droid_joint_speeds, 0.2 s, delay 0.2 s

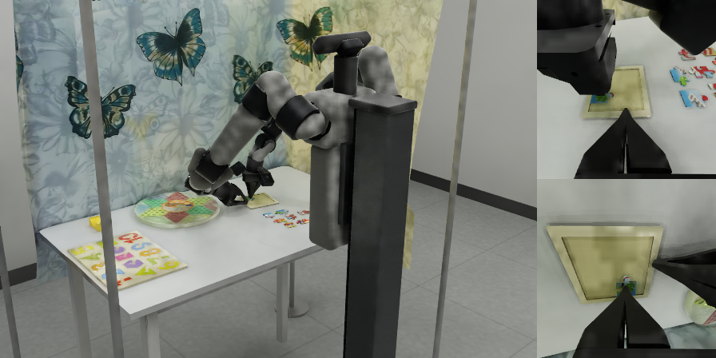R joints -62 18 -79 -53 -46 -39 -37, 497 -90 16, 9 12 -99, 18 97 13, 0. L joints -32 20 -47 -64 7 -14 -62, 461 -39 16, -15 -82 -55, -98 21 -5, 0. Camera -1113 1165 818, 72 -60 -34, -64 -77 0

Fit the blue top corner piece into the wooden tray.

[-0.03, -0.05, 0.04, 0.01, 0.05, 0.00, -0.08, 1.00, 0.00, -0.04, 0.04, 0.06, -0.01, -0.04, -0.06, 1.00]
